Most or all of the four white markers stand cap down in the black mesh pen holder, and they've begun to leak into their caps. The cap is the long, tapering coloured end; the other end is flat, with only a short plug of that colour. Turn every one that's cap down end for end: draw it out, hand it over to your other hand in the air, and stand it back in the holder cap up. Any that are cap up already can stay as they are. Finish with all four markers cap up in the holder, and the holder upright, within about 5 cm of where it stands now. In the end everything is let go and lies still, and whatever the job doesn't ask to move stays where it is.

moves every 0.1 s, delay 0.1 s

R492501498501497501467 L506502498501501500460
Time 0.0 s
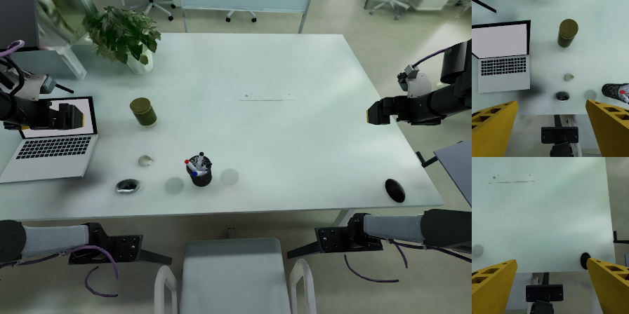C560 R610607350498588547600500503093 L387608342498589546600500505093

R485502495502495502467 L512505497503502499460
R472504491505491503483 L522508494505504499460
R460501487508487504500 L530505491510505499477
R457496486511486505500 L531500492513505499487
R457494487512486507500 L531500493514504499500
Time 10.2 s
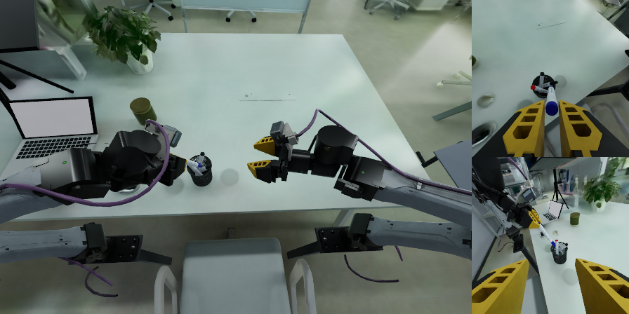C560 R512612323405520525529518594061 L465622324546566560587480454015

R495488502497493518500 L509469498505514472490
R495488501497493518500 L511466498506515471490
R496488502497493518500 L512463497507516470490
R497488502498493518500 L514462497507516469490
R499488502498493518500 L514461496508517469490
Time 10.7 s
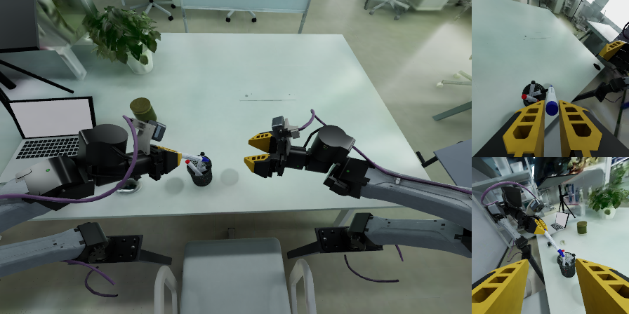C560 R509609325402502519519528594061 L465618327571546554571456445015

R500488501498493518500 L514459495508517468490
R500487501498493518500 L513456493509517467490
R501487501498494518500 L513454492509517466490
R502487501498494517500 L512452492509517465490
R503489501499494516500 L511451492509517466490
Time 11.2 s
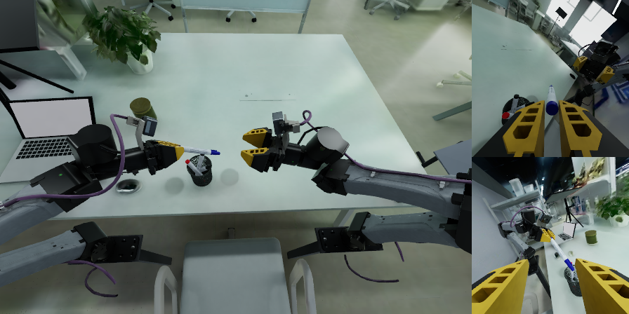C560 R506606327402486514509534594061 L467614329586521546548441435015

R504490500499495515500 L511453492509516468490
R505493499499496512500 L509460491508514474490
R506494498499496510500 L507462490507512477490
R507496499500497508500 L504463491507511478490
R506500500499497506500 L504466493506510478490
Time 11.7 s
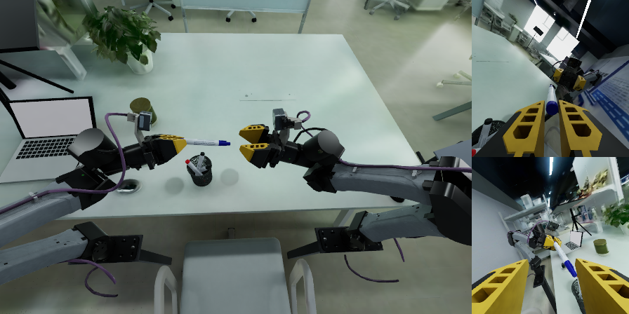C560 R505602327404473510500536593061 L471607330593493535522435427015

R506502500499498504500 L502473493505508483490
R505503500499498503500 L501475492505507485490
R505504500500499503500 L499474491505507486490
R505506501 L499479493504505489490
R505506501 L499485493502504493490
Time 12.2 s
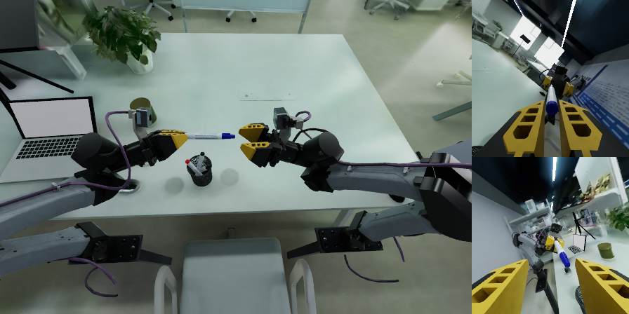C560 R505601328406468509496536593061 L472602330593478529508435424015

R505506500 L498488493501503495490
R504507500 L498490494501503496490
R502507500 L499492495500502497490
R501504501 L499494496
R500502501 L499496497
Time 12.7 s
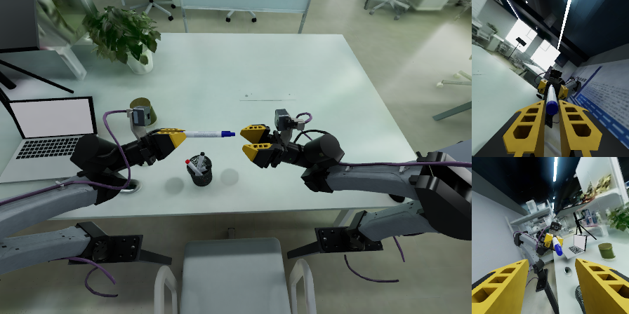C560 R507602327406468508495536593061 L472600329593474527505436423015

L500497497
L500497498
L500498498
L500498498
L500498498
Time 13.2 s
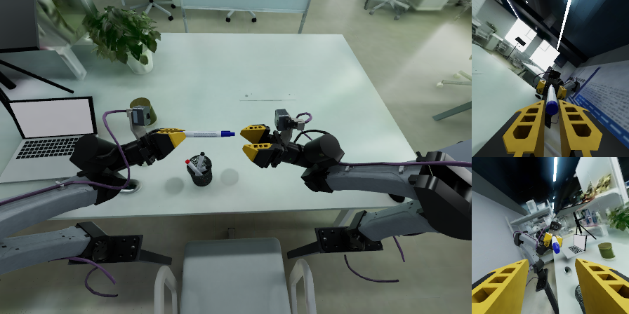C560 R507602327406468508496536593061 L472600329593474527504435424015

L500498498
L500498498
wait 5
R495500502
R490499503499500501500
R480495505
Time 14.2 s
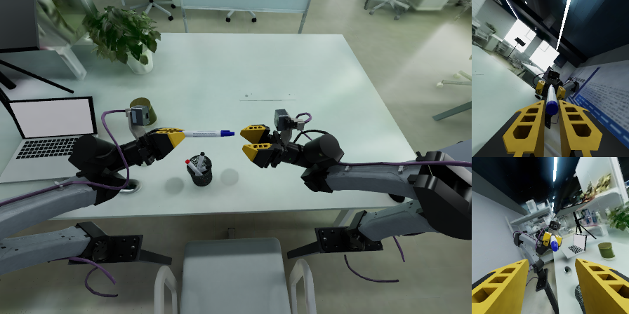C560 R506604328405469508496537593061 L472599328593473527503436423015

R473486506500500503500
R470477505502501505500
R471478503501501504500
R477485504500502502500
R482489504500503501500
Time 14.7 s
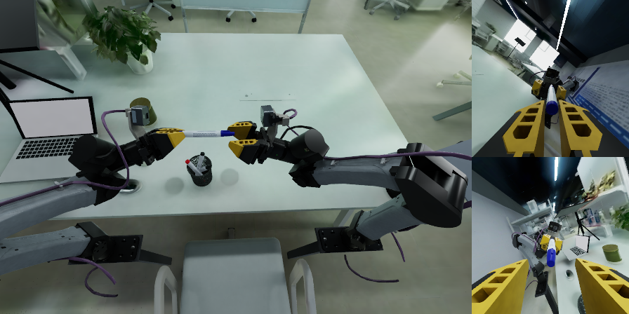C560 R497600329406467506493537593061 L472599328593473527503436423015

R489492504500503501500
R492493503500503501500
R494493502
R494493502
R494493501501502501465
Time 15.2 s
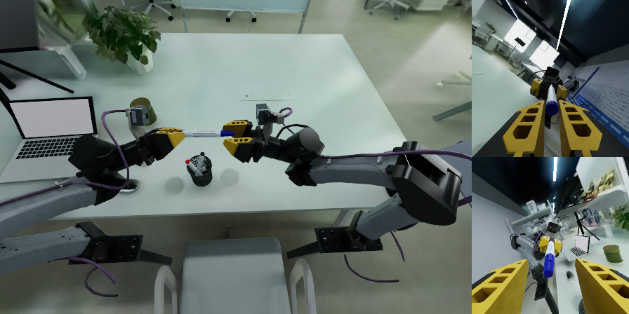C560 R495600330406467507494538592061 L472599328593473527503436423015

R494492501501502501465
R495494501501502501463
R497497501501502500480
R499500501500501500491
R499500501500501499494
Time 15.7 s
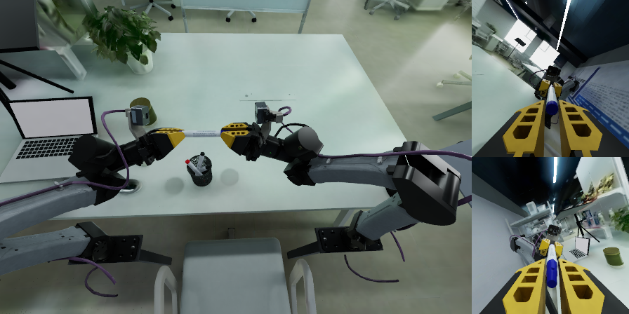C560 R494599330406466508495537593013 L472599329592473527504436423015

R499500501500501499494
R499500501500501499494
R503500499 L500501501500500501540
R506500497 L500501501500500501540
R511499497 L498501500500500500532
R516497496501500500490 L497500498501500500507
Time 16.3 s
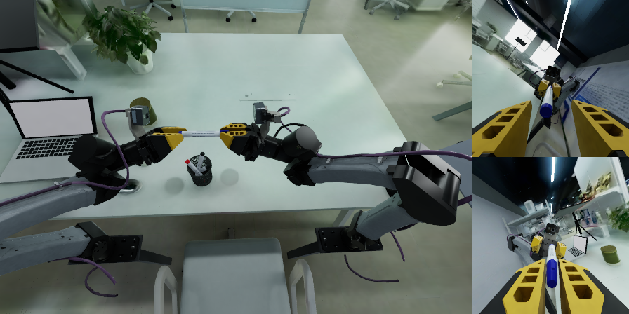C560 R493600331406468510498538593013 L472599329593474527504435424056

R518497491501502497490 L491502496
R518498485502504493490 L486503495
R513498483502507488490 L482504496
R508502483502510484490 L481502497
R502511484501512479490 L483500497
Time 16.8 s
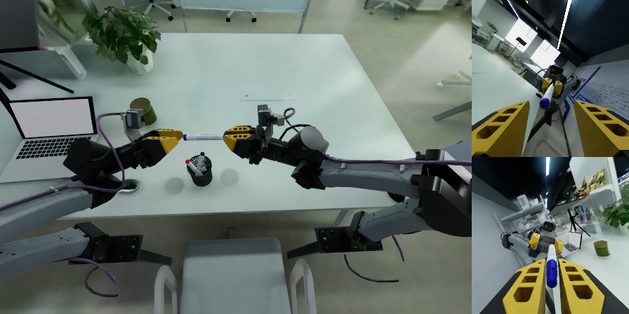C560 R496600327404479516508536593013 L467601327593475528505435424059

R500516489500514476490 L484498496
R498515492500515476490 L485495496
R500509494500515477490 L486495496
R501507493501516478490 L486495496
R502506494501516478490 L486496496
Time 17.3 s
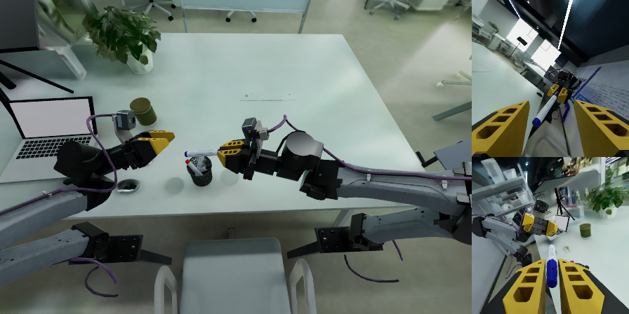C560 R492608321406511531533529590013 L462602327593475528505435424059

R503506493501516479490 L485496497
R503508494501516479490 L486496497
R502514495500517478490 L486496497
R499521496499517476490 L486496496
R500525497499517476490 L486496496501501499500
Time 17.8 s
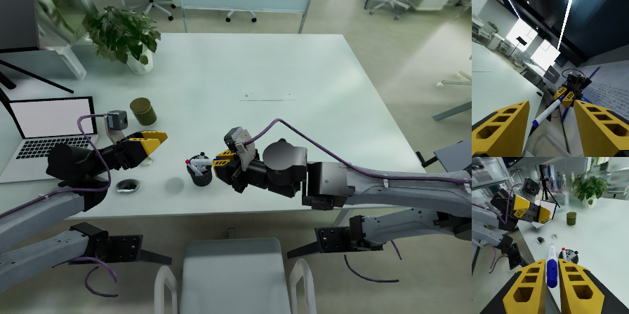C560 R488610314421538548555510583013 L456602327593475527505435424059

R502523498498516478490 L487496496
R505518500498514484490 L490497497
R505514501497513487490 L492498497
R505512501497512490490 L493498498
R502510499497511492490 L493498499
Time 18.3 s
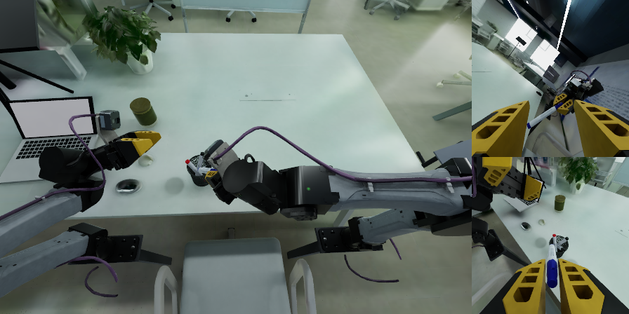C560 R488615312437553557565495576013 L454601326593475526504435424059

R502511498497510493490 L493498499
R502509500497508495490 L494499499
R502508500497508496490 L494499499
R502507500497508496490 L494498500
R500505500497506498490 L495498501
